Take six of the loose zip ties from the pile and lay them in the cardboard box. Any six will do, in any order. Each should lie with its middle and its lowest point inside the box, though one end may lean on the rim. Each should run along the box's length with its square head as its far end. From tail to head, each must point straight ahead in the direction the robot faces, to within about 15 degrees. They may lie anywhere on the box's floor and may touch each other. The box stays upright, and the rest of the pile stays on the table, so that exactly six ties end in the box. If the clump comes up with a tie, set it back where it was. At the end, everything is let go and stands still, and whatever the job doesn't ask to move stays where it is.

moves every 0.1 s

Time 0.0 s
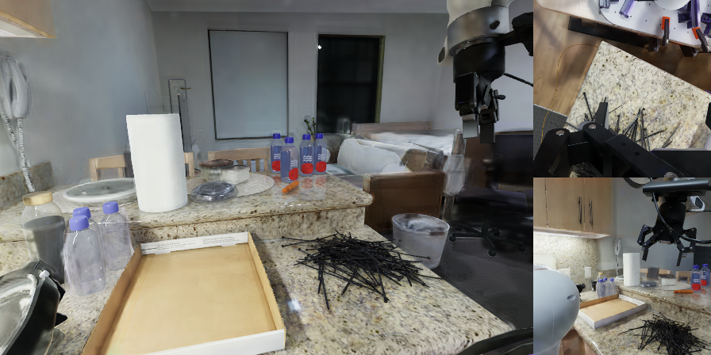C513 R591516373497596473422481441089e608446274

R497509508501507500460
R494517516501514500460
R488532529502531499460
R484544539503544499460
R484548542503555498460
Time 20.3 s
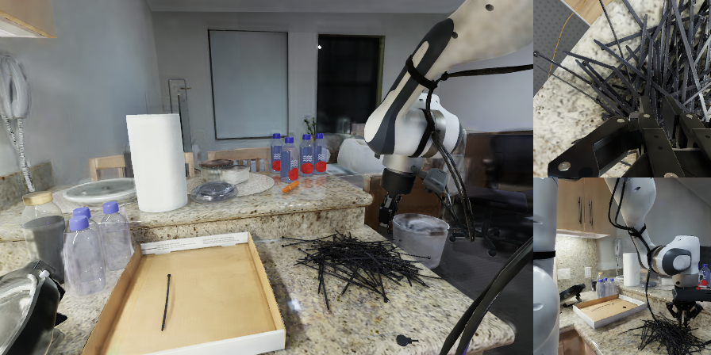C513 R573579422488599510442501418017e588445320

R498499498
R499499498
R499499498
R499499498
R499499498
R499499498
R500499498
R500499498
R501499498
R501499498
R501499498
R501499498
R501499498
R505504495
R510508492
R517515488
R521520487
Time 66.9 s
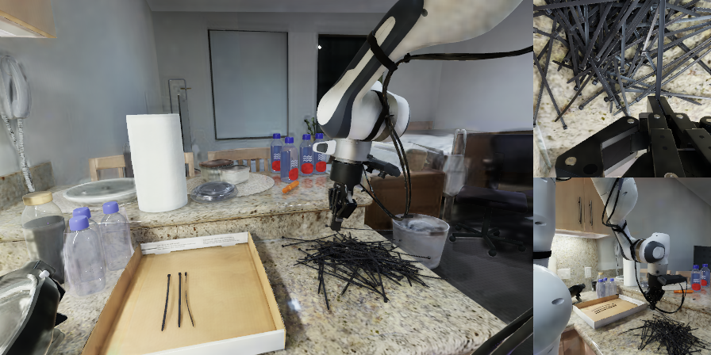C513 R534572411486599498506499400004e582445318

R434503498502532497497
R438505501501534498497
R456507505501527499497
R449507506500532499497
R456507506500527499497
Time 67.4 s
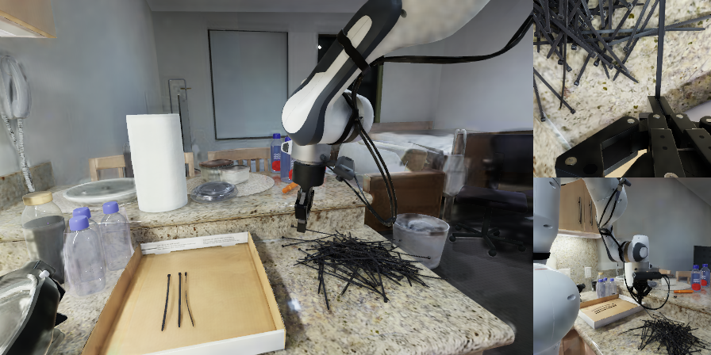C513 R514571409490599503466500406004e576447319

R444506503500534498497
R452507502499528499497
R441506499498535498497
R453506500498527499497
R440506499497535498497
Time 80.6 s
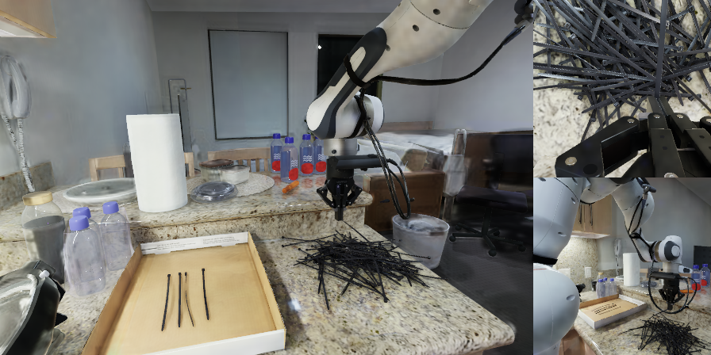C513 R544574432500600493402499479004e576454335

R480496469
R484496475
R487496480
R491496484501502498496
R493497488501502498496
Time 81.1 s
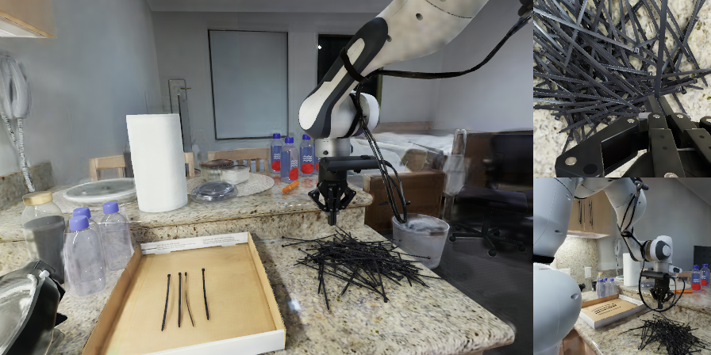C513 R538573424500600492402498479004e576451330

R494497491502502498496
R495498492502501498496
R495498493
R495498493
R495497494501501497496
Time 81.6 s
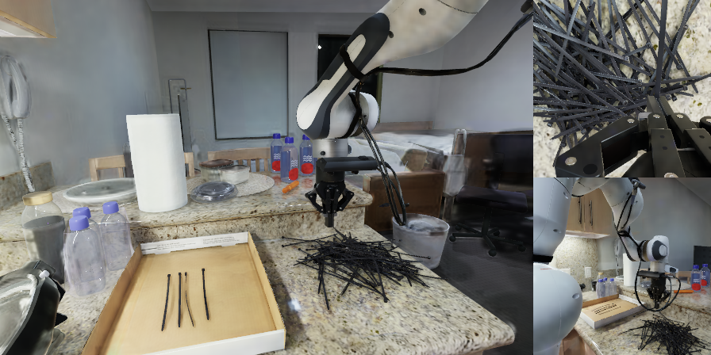C513 R536573420500600492402498479004e576450328

R497498496501501497496
R499498498501501497496
R501498499501501497496
R502498500501501497496
R502498500501501497496
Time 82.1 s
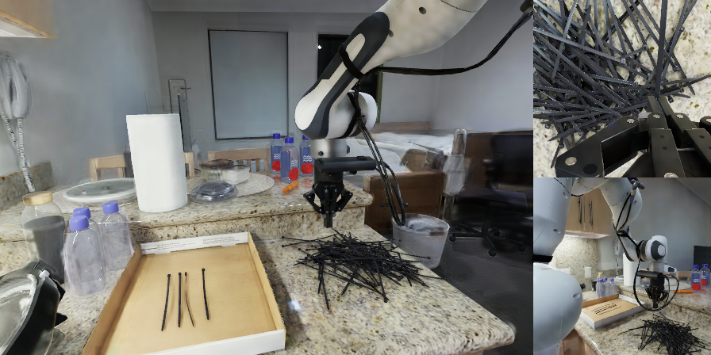C513 R535573420501600492402499479004e575450328

R501498500
hold
hold
R502499500
R502500500
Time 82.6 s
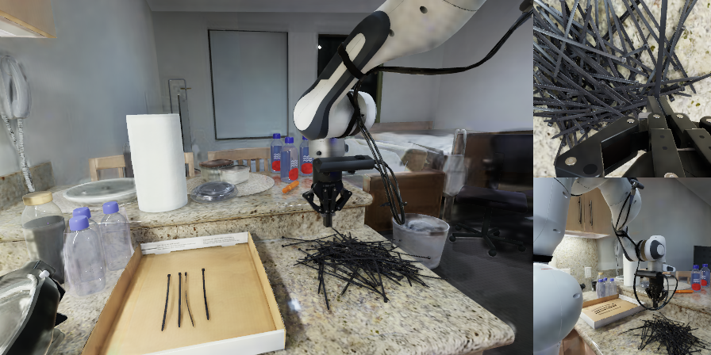C513 R535573420502600493402501480004e575450328

hold
hold
hold
hold
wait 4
R490499493500490501496
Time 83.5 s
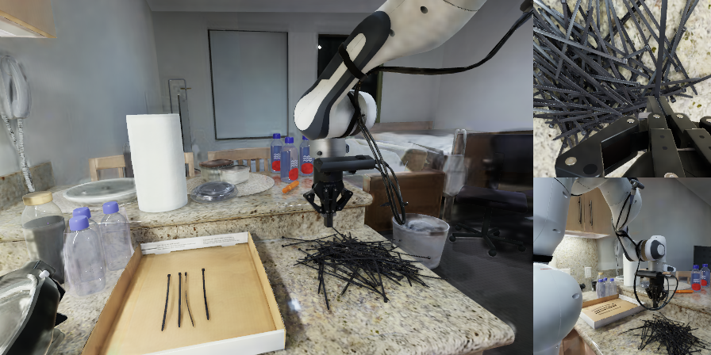C513 R535573419502600493402501479004e575450327

R480499485500481501496
R467499474501464501496
R460499467501450501496
R458499464501441501496
R459499466502437501496
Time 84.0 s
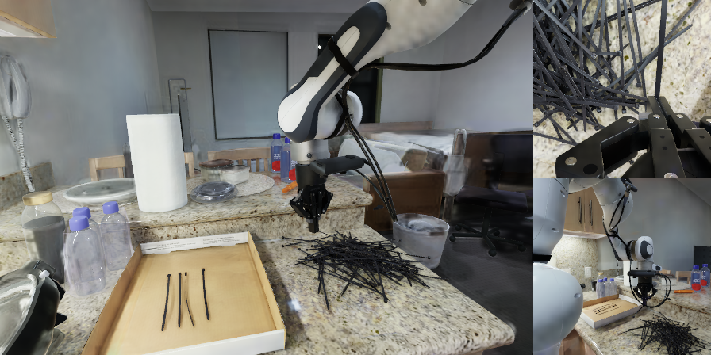C513 R524572411505600493420500440004e574449325

R462500470502435502496
R464500473502434503496
R465501475501434503496
R466501476501434503496
R466501476501433503496
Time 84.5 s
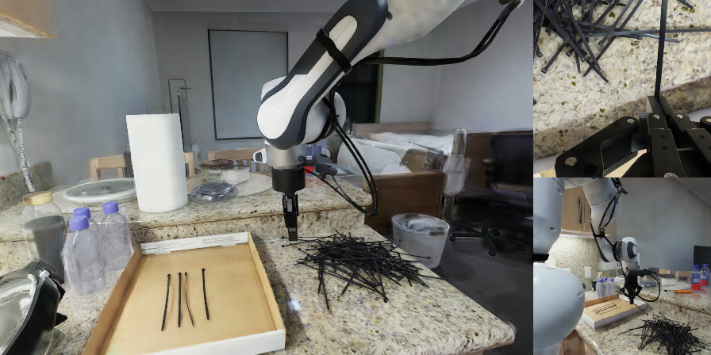C513 R509572398508600498498498400004e572448320

R466501476502433503496
R465500476501433503496
R464500475501433503496
R463500474501433503496
R462500474501433503496
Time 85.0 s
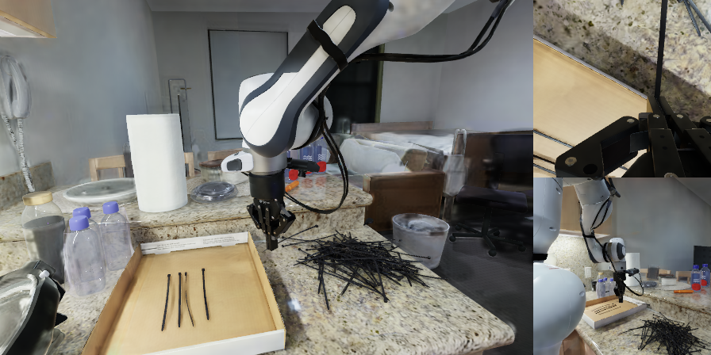C513 R496572388505600502574497433004e571447317

R460502472501433503496
R457504471500434503496
R453516469500434503496
R450528467500435503496
R454545472500454503496
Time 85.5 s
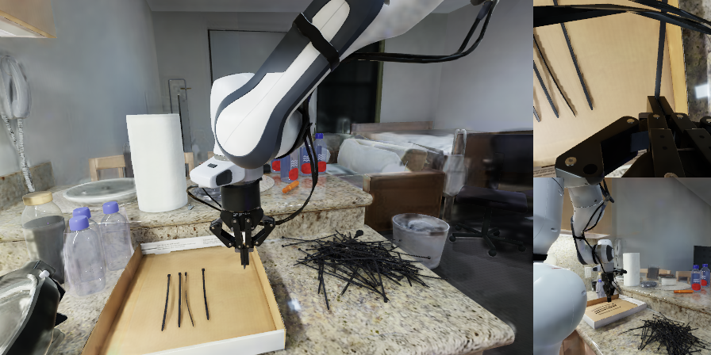C513 R482574375502600504600498508004e568448317

R459558477500472503496
R469560487499487502496
R476558493499493502496
R481546499499497503496
R483535503
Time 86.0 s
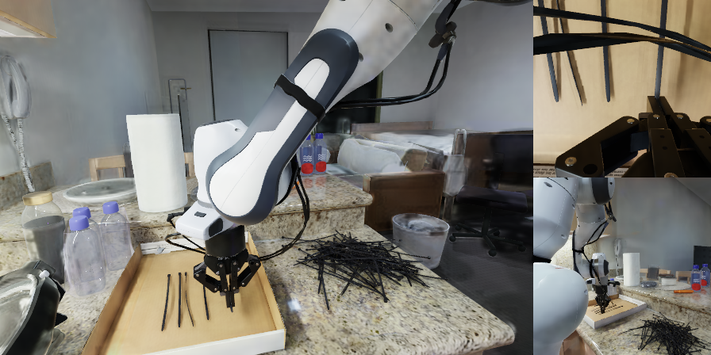C513 R475592369501600503596498526004e560454325

R485521505
R487512506
R488506505
R488505505
R489505504
